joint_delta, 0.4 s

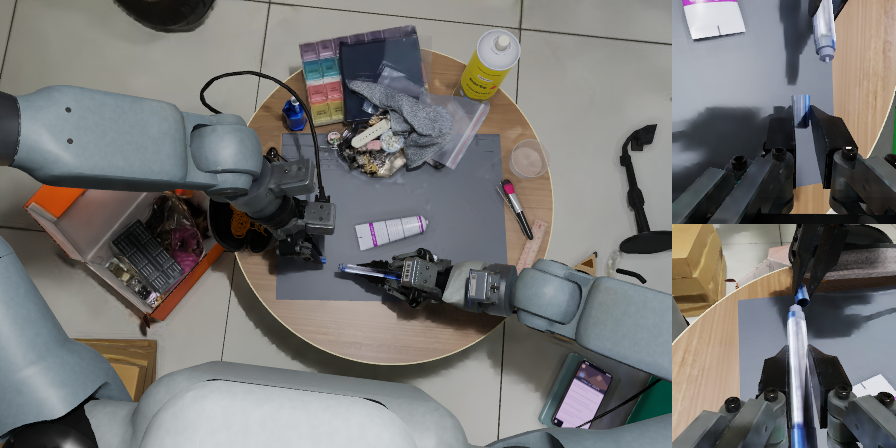R joints -148 -22 60 121 40 20 -12, 239 -51 68, 7 87 -48, 100 -5 6, 13. L joints 132 56 -68 -117 -86 26 24, 251 22 68, -29 -41 -86, -94 -6 34, 12. Camera 142 -20 1064, 17 2 -99, 12 -99 0

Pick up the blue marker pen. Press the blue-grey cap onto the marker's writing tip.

R516513498526468454529487 L492561523580465490615488
